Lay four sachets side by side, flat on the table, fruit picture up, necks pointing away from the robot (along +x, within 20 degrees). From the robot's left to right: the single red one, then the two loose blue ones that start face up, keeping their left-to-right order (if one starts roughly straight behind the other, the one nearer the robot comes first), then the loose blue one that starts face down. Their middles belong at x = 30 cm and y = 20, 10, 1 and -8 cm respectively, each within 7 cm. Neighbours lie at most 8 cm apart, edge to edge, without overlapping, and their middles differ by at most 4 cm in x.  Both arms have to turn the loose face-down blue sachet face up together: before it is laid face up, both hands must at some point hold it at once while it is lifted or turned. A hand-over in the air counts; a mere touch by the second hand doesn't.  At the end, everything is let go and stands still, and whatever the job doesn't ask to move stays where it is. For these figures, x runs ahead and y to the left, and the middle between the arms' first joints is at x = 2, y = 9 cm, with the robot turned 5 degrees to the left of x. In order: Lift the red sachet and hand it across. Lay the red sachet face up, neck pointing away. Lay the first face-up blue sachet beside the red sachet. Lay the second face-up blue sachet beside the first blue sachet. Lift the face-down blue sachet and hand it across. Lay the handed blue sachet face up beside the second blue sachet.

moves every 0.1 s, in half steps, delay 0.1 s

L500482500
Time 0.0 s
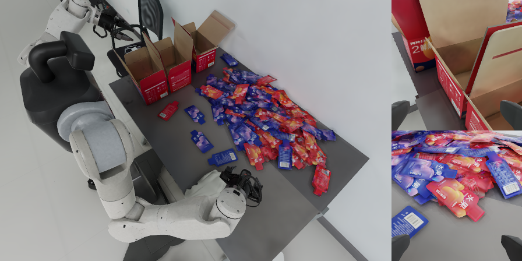C557 R548680319543558569584501447083e448670277 L416650503580559509511499401083e333633428

L500466500
L500430500
L500404500
L502396501
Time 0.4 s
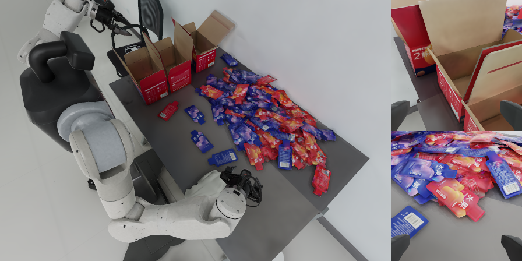C557 R548680319543558569584501447083e448670277 L416640503580559508511499401083e333630430

L499406502
L504444495
L509478489502502501500
L523498469503508503500
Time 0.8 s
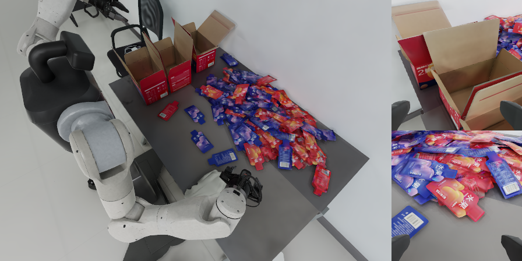C557 R548680319543558569584501447083e448670277 L416625502580559508511499401083e335624434

L534502453506512502500
L552510428506516502500
L566512412507520504500
L579514392510526503500
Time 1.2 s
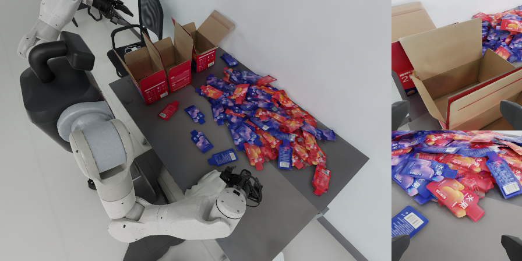C557 R548680319543558569584501447083e448670277 L426626489579561502500504400083e334626433

L586516381512528502500e498502496
L589516377512530502500e500496503
L589520374512532502500
L589516374513532500500
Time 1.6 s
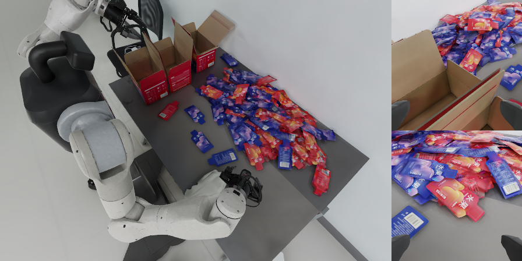C557 R548680319543558569584501447083e448670277 L442629468578562493483510402083e335626434

L589516374513532497500
L589516374513532497500
L589518374513532497500
L581530377520538498500
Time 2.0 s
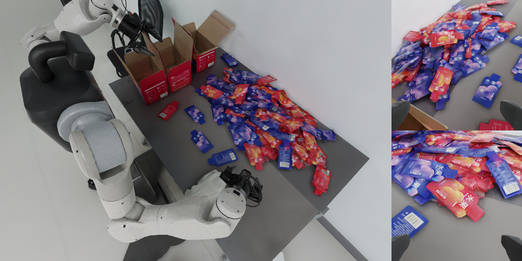C557 R548680319543558569584501447083e448670277 L461632443577561481462519409083e340620440

L571544380526542500500
L550574393540554508500
L530602408555566515500
L508618431559572520500
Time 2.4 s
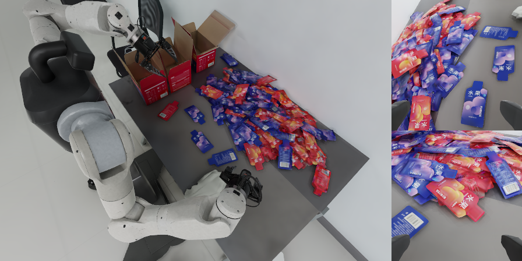C557 R548680319543558569584501447083e448670277 L475643420567569472434538436083e354598451

L492626450559574523500
L475628474555572528500e631440508
L463628488553572533500e635458497
L454624506547566537500
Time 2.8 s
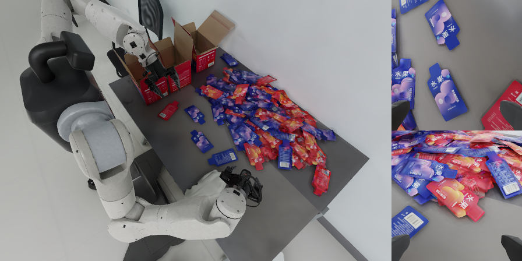C557 R548680319543558569584501447083e448670277 L472669411538590478408538499083e381580454

L445622516543562539500
L448604522533550535500
L456586518524542530500
L474552512513524519500
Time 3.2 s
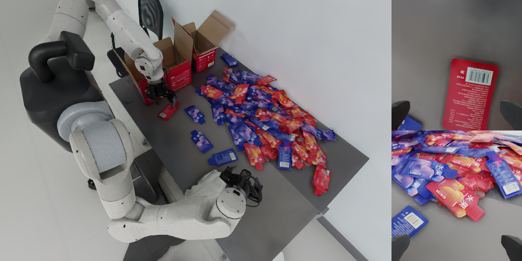C557 R548680319543558569584501447083e448670277 L462692413507600496411508545083e406576450

L486526507507510511500
L498510506503504503500
L499504502
hold
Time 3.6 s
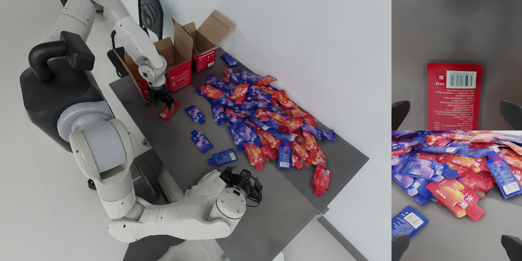C557 R548680319543558569584501447083e448670277 L459698414500600500415500553083e413577448

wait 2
L500504500
L502506501499502502500
L503518503500504503500
L507526504502506501500
L504532501
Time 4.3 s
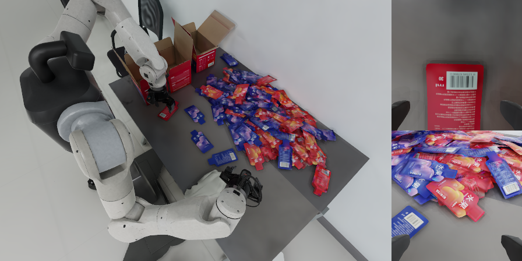C557 R548680319543558569584501447083e448670277 L460700414500600500416500555083e415579448

L503534503
L500534503
L500532503
L502522501
